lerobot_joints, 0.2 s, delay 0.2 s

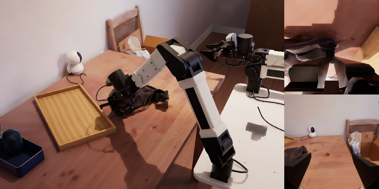R joints 0 3 0 0 1 2, 245 -304 164, 100 -2 -6, -2 -100 -4, 88. L joints -16 121 74 -1 10 12, 493 128 15, 56 -35 -75, 53 85 0, 9. Camera -82 1022 717, 38 -77 -52, -89 -45 1
{"right_j1.pos": -0.1, "right_j2.pos": 2.6, "right_j3.pos": 0.3, "right_j4.pos": 0.3, "right_j5.pos": 1.1, "right_j6.pos": 2.0, "right_grip.pos": 100, "left_j1.pos": -16.0, "left_j2.pos": 121.0, "left_j3.pos": 73.9, "left_j4.pos": -1.0, "left_j5.pos": 10.4, "left_j6.pos": 12.2, "left_grip.pos": 11}

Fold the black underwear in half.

{"right_j1.pos": -0.1, "right_j2.pos": 2.6, "right_j3.pos": 0.3, "right_j4.pos": 0.3, "right_j5.pos": 1.1, "right_j6.pos": 2.0, "right_grip.pos": 100, "left_j1.pos": -20.6, "left_j2.pos": 113.6, "left_j3.pos": 66.0, "left_j4.pos": -1.3, "left_j5.pos": -1.3, "left_j6.pos": -0.9, "left_grip.pos": 0}
